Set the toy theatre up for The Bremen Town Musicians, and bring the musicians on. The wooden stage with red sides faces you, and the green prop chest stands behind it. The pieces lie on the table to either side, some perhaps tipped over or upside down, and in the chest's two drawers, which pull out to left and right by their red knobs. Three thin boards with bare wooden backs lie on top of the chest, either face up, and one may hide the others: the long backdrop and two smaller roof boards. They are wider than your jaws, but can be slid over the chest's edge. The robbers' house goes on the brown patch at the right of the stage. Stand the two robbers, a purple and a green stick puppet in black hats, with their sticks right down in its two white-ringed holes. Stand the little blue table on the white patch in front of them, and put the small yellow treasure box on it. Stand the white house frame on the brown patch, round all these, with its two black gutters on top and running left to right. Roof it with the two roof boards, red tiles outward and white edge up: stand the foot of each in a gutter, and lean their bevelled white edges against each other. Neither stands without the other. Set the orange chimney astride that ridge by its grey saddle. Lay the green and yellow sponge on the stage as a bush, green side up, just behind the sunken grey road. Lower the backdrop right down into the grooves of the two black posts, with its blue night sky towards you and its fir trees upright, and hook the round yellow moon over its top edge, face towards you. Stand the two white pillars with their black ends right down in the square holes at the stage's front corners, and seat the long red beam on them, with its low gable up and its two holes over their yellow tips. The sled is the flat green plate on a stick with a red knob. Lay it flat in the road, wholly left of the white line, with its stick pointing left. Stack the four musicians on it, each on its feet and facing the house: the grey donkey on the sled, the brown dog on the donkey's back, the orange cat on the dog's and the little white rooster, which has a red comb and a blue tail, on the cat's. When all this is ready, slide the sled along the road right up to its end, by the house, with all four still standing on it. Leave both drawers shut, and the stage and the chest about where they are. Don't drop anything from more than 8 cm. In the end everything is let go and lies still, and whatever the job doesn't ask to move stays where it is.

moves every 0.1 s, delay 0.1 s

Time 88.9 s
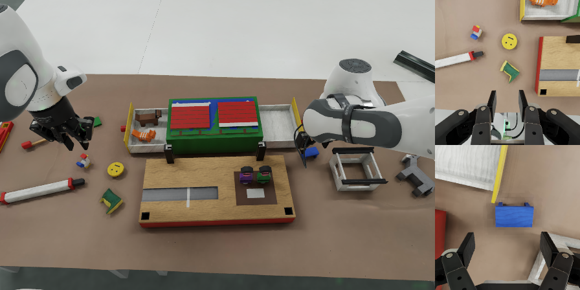C555 R580695379501600502596499527078e598573275 L416646346500600501600500504034e407574226

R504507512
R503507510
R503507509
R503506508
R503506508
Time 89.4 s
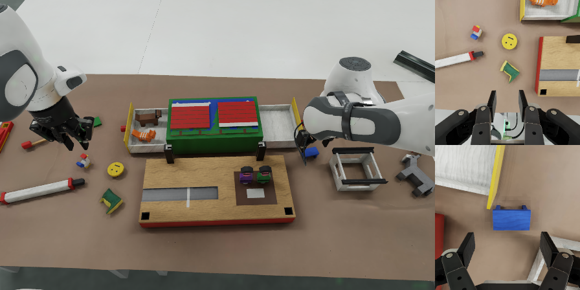C555 R580695381501600501596499526078e598574277 L416646346500600501600500504034e407574226

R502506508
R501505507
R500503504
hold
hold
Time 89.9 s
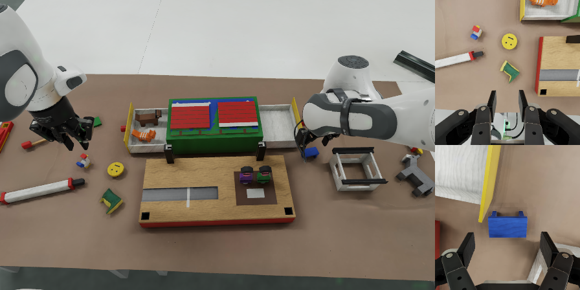C555 R581697383500600499597500525078e599575280 L416646346500600501600500504034e407574226

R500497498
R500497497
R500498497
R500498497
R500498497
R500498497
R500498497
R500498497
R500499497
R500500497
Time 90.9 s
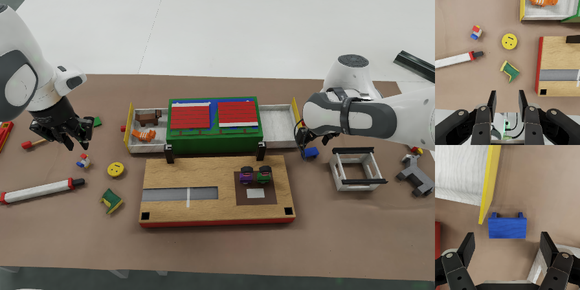C555 R581697383501600499597500525078e599575280 L416646346500600501600500504034e407574226

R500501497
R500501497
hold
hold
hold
